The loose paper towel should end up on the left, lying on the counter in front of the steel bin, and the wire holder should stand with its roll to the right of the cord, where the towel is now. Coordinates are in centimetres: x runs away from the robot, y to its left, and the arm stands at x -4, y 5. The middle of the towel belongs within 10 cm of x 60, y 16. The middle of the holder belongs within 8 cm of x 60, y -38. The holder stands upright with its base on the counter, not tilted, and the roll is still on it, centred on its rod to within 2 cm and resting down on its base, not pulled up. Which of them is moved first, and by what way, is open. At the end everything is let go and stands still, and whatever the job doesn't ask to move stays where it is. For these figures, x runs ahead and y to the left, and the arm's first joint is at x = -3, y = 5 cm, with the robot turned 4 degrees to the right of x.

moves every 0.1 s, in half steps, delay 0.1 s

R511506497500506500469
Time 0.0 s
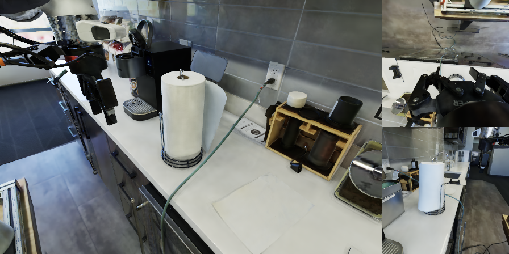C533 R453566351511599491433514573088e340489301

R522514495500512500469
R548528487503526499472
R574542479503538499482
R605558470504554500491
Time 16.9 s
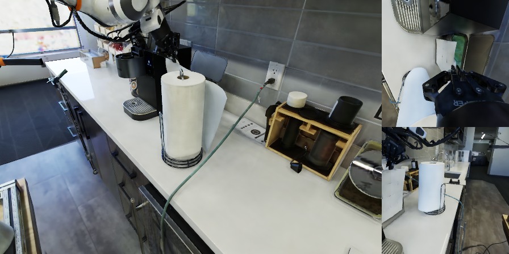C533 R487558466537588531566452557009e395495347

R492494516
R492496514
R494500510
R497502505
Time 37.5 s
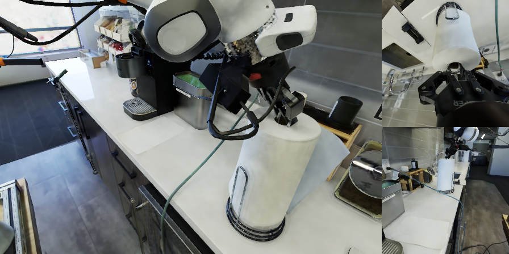C533 R556555341557581516473500596036e401493329

R493514500498500503526
R495512501500498504517
R495510501500498504508
R496508500
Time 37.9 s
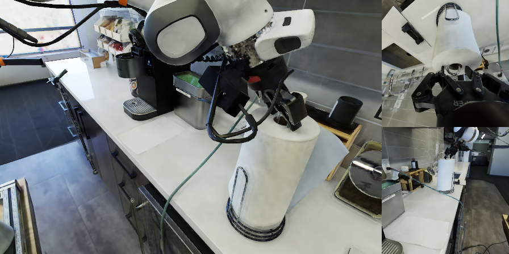C533 R556556341557581516473500596066e401493329

R496508500
R496508500
R496508500
R496508500
R496508500
R496506500
R485488498500500504522
R475470494500500504522
R457438490501500503520
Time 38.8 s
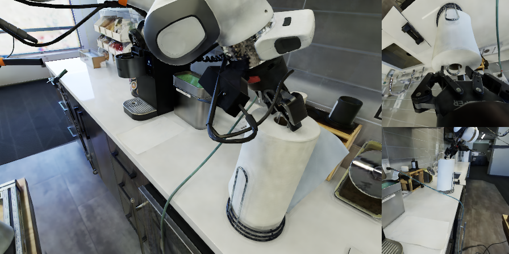C533 R555556341556581515473501596073e401493329

R442400484502500501510
R427374481
R419362479
R434396486504504500500
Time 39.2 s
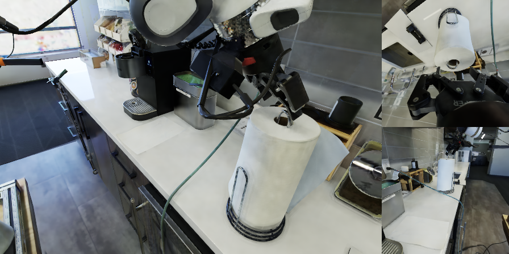C533 R550546340556582515471502596088e396490326

R454434491503504502500
R473470498503506502500
R487488499503506502500
R493492500502506501500
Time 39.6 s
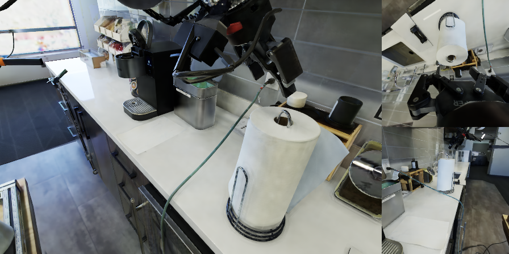C533 R544537338555582516471501596088e389487322

R496486500
R497482498
R498484496
R498488496
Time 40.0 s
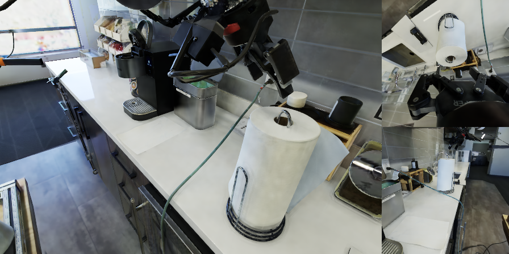C533 R543537339555582515473501596088e388487322

R498494496
hold
hold
hold
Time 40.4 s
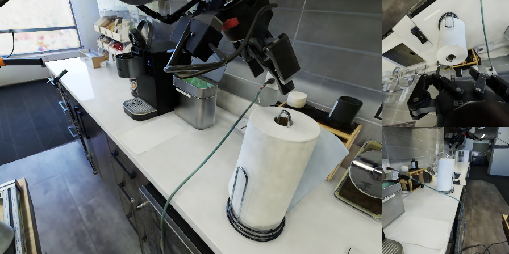C533 R543535338556581515473501596088e388487322

hold
hold
hold
hold
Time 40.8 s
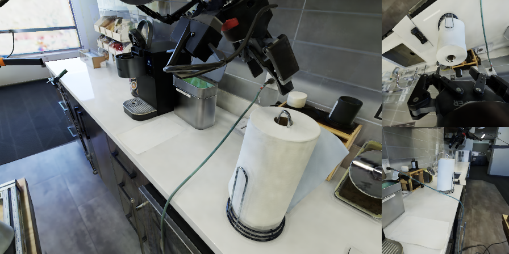C533 R543536338556582515473501596088e388487322

hold
hold
hold
hold
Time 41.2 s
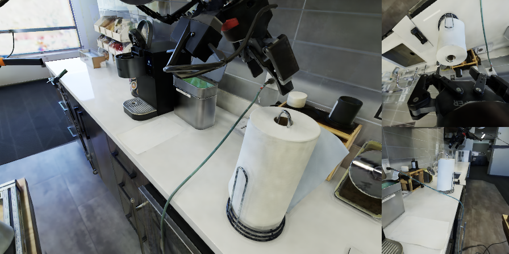C533 R543536338556582515473501596088e388487322

hold
hold
hold
hold
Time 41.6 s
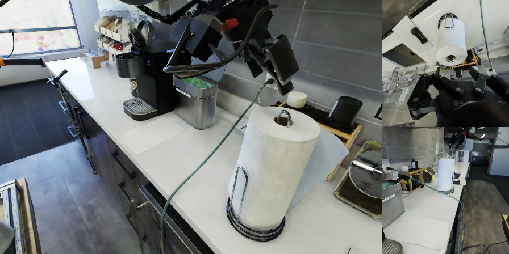C533 R543536338556582515473501596088e388487322

done
